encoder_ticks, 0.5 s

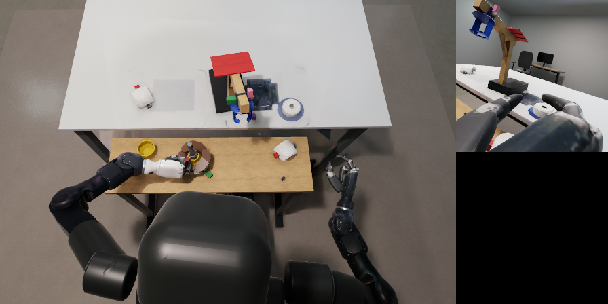R joints 8 -49 20 -10 32 -21 -39, 381 -377 145, 78 61 15, 58 -79 22, 22, tips -1 91 168, 6 137 173, -6 102 117, -26 105 118, -44 107 116. L joints -38 48 -64 12 122 5 53, 408 129 3, 68 -56 -47, -63 -77 1, 13, tips -6 86 180, -5 125 182, 9 98 122, 27 101 123, 45 104 119. Camera 12 -37 1085, 37 1 -93, 4 -100 0
2142,1486,2277,1939,2408,1804,1604,22,-1,91,168,6,137,173,-6,102,117,-26,105,118,-44,107,116,1613,2595,1317,2189,3432,2106,2649,13,-6,86,180,-5,125,182,9,98,122,27,101,123,45,104,119

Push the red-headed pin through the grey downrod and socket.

2142,1486,2277,1939,2408,1804,1604,27,-1,91,168,6,136,173,-6,102,117,-26,105,118,-44,107,116,1597,2577,1315,2212,3430,2097,2656,0,-6,86,180,-5,125,182,9,98,122,27,101,123,45,104,119
